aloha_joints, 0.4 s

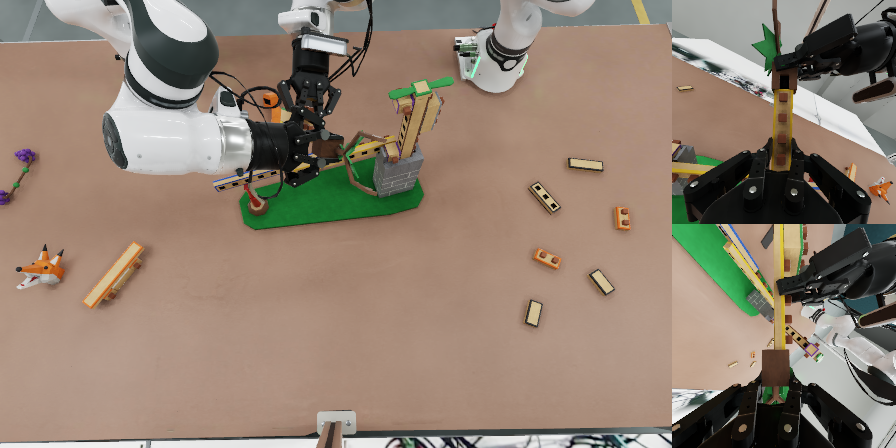R joints 19 19 16 -89 55 113 132, 492 21 418, -28 78 -55, -77 16 62, 36. L joints -36 12 -37 -116 85 118 -144, 398 -32 338, 90 -7 -43, 12 -91 40, 31. Camera 867 30 1046, -34 -1 -94, 2 100 -2
[-0.631, 0.201, -0.651, -2.019, 1.489, 2.054, -2.506, 0.35, 0.325, 0.332, 0.286, -1.549, 0.960, 1.975, 2.296, 0.40]

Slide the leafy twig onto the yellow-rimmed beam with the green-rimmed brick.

[-0.631, 0.201, -0.651, -2.019, 1.489, 2.055, -2.505, 0.00, 0.325, 0.329, 0.286, -1.557, 0.964, 1.983, 2.291, 0.00]
